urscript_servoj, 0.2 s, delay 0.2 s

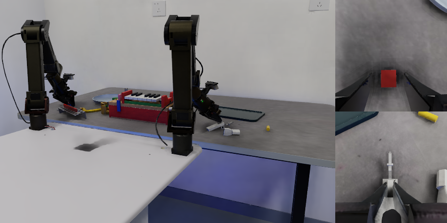R joints 15 73 26 -12 37 48, 277 -344 38, 51 -50 -71, -70 -71 0, 7. L joints 32 100 52 -16 18 32, 346 458 15, 49 -4 -87, -7 -100 1, 42. Camera -817 -631 371, 88 40 -26, 41 -91 -1
servoj([0.2551, 1.2809, 0.4612, -0.2168, 0.6520, 0.8414]) # right
rq_move(234) # right
servoj([0.5610, 1.7411, 0.9104, -0.2734, 0.3063, 0.5548]) # left
rq_move(130) # left

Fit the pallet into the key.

rq_move(255) # right
servoj([0.5624, 1.7453, 0.9143, -0.2760, 0.3099, 0.5628]) # left
rq_move(255) # left
